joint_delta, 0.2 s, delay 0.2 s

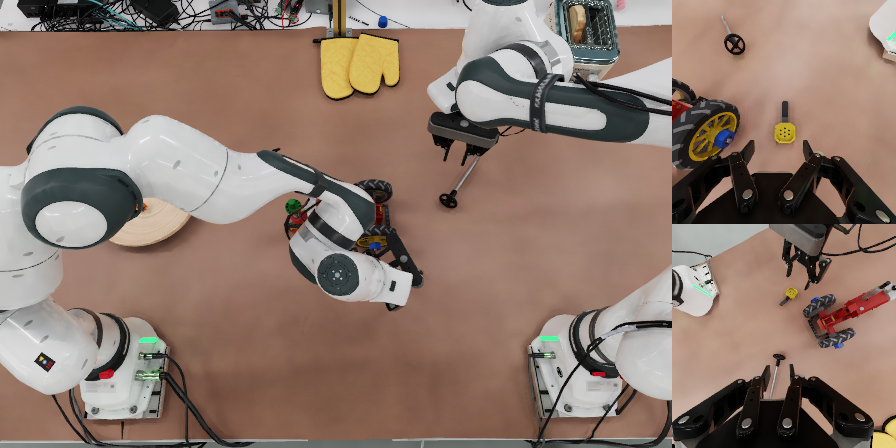R joints 48 -3 -13 -126 5 113 -126, 373 -238 246, -21 0 -98, 35 93 -8, 35. L joints -36 37 -41 -119 77 155 -72, 142 -103 67, 18 -36 -92, -90 -44 0, 80. Camera -84 15 1045, 36 1 -93, -1 -100 -1

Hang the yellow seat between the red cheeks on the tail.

R500504500503501499498501 L452590540579528492496499
